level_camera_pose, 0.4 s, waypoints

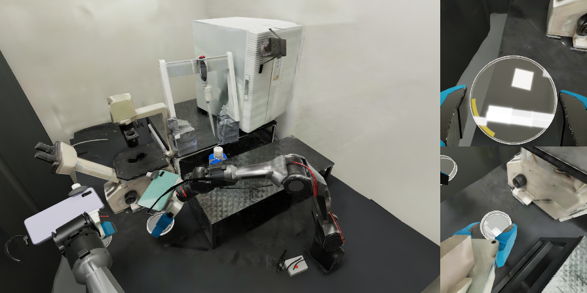R -219 719 505, -54 83 15, 28 0 96, 94. L -392 643 389, -40 80 46, 76 1 65, 96. Camera 779, 0 59 81, 100 0 0
R445680376446583515528500596094 L402661347460580546576501565096

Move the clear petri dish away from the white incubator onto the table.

R444691376444582515527501596089 L402661347460580546576501565086
